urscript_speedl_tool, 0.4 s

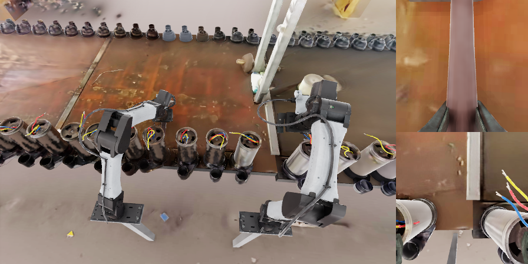R 345 599 437, 4 88 47, 100 -1 -6, 98. L -179 865 691, -2 85 52, 100 1 2, 20. Camera 903, 0 82 57, 100 0 0

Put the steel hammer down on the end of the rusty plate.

speedl(in_tool([0.000, 0.000, 0.000, 0.00, 0.00, 0.00]), a=5) # right
rq_move(0) # right
speedl(in_tool([0.011, 0.030, -0.016, -0.06, 0.01, 0.07]), a=5) # left
rq_move(255) # left
